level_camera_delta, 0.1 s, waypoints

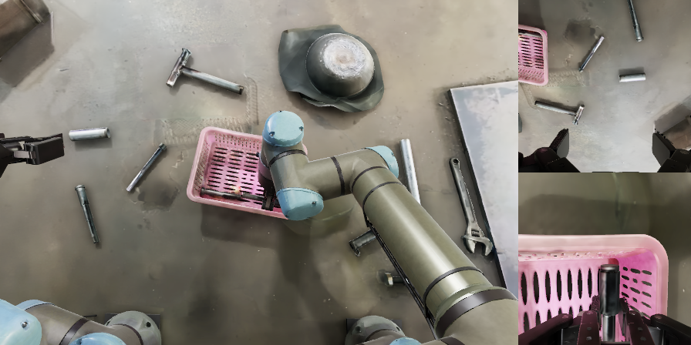R 30 935 162, -6 96 -26, -20 -27 -94, 22. L -359 553 192, 0 87 49, -100 0 2, 88. Camera 973, 0 97 24, 100 0 0

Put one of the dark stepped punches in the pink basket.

R500506499500499500478
